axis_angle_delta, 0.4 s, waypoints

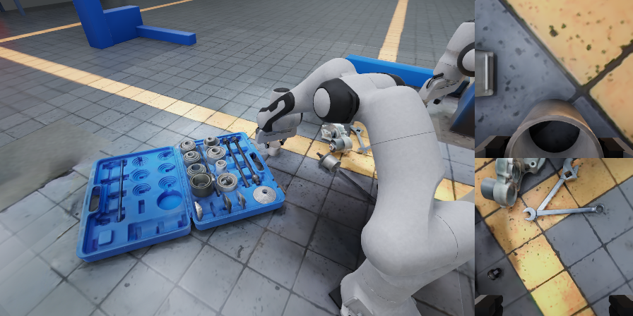R 329 -306 312, -1 1 -100, -1 -100 -1, 78. L 675 151 47, 0 1 -100, -18 -98 -1, 65. Camera -43 746 759, 66 -36 -66, -48 -88 0

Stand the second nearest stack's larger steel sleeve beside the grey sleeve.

left position: 0.0 0.0 0.7; rotation: -0.13 0.07 0.99 0.8; gripper: 7.8
